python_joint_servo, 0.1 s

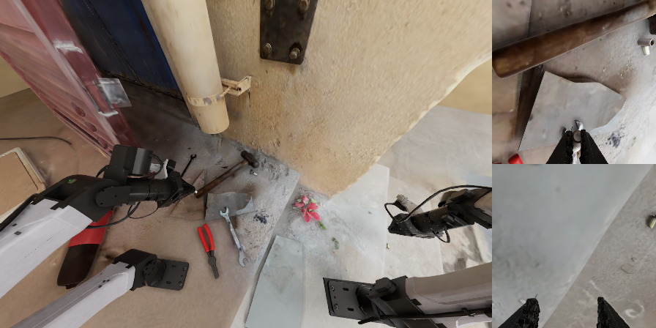R joints -48 117 63 -41 -2 -48, 210 -536 239, -5 10 -99, 0 -99 -10, 39. L joints -6 57 43 -46 22 -43, 236 227 431, 42 -42 -81, 38 -73 57, 7. Camera 55 1 849, 58 10 -81, 10 -99 -5
right.servo_j([-0.829, 2.045, 1.092, -0.721, -0.039, -0.839])
right.gripper.move(0.039)
left.servo_j([-0.101, 0.997, 0.756, -0.807, 0.380, -0.747])
left.gripper.move(0.007)

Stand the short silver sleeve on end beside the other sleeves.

right.servo_j([-0.910, 2.372, 1.428, -0.894, 0.093, -0.816])
right.gripper.move(0.040)
left.servo_j([-0.379, 1.105, 0.715, -0.352, 0.294, -0.671])
left.gripper.move(0.002)
